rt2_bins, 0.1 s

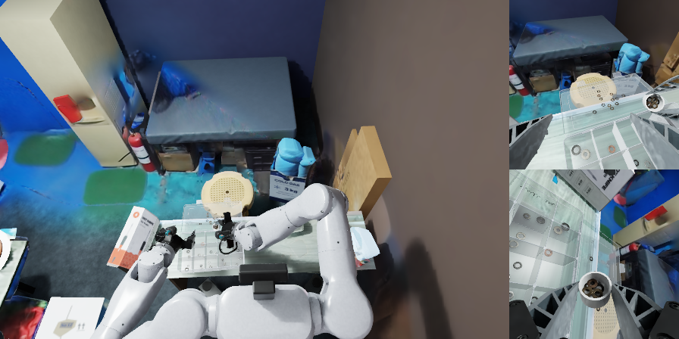R 392 183 123, 45 65 -61, 77 7 64, 30. L 358 303 175, 79 -20 -58, -25 -97 -1, 83. Camera -133 9 1284, 57 1 -82, -2 -100 -2

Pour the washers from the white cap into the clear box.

0 129 131 126 120 122 139 197 128 128 128 128 128 128 0
